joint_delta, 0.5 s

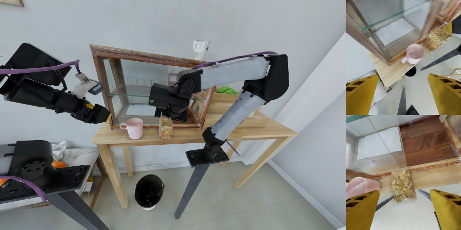R joints 79 70 53 -65 41 91, 147 -128 151, 66 -4 -75, -21 -97 -13, 92. L joints -57 30 38 -50 -13 -10, 139 162 188, 59 -50 -64, -66 -75 -2, 92. Camera -246 -9 409, 81 -28 -52, -24 -96 13

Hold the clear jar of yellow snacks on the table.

R354526634310309515501 L200927546807172404501
